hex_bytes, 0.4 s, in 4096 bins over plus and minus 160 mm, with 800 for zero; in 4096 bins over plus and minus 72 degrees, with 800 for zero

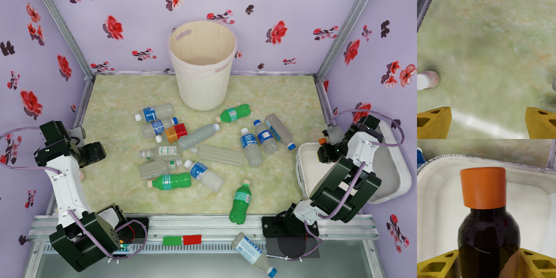R 464 846 408, 0 97 25, 98 -4 17, 41. L -403 790 375, -6 90 43, 92 -11 37, 59. Camera 946, 1 87 49, 100 -1 0

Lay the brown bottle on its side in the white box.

7737CBA588267F280FFFF7BC5758B98DF8346D05CE
